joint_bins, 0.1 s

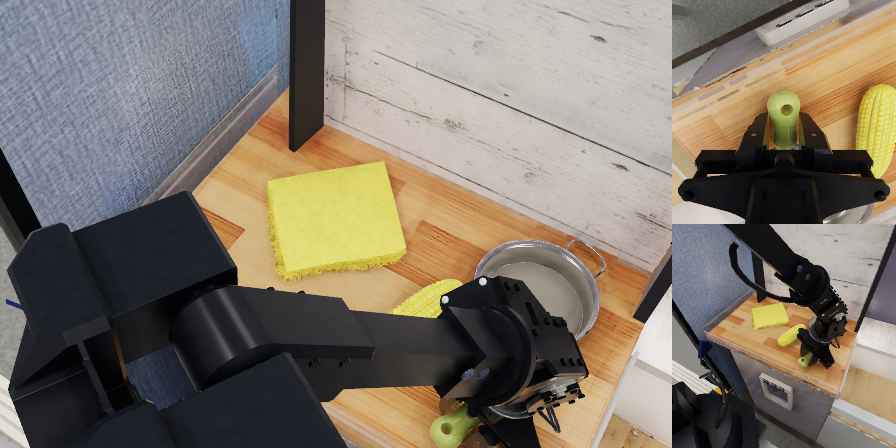R joints -26 6 41 18 45 -17, 232 -77 33, 7 18 -98, 37 91 20, 20. Camera -4 -118 588, 48 32 -82, 55 -83 0

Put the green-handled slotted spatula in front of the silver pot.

128 130 128 129 125 127 46
